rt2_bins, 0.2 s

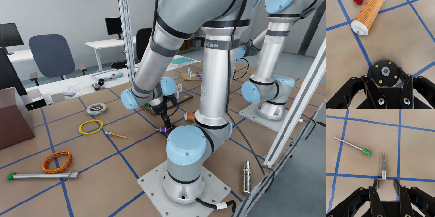R 377 -479 80, -7 -27 -96, -99 -9 10, 45. L 283 184 15, -25 -30 -92, -89 45 10, 70. Camera -235 641 579, 66 -52 -54, -63 -78 -1

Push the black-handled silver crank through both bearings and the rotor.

0 128 128 128 128 128 128 127 128 128 137 128 128 128 166
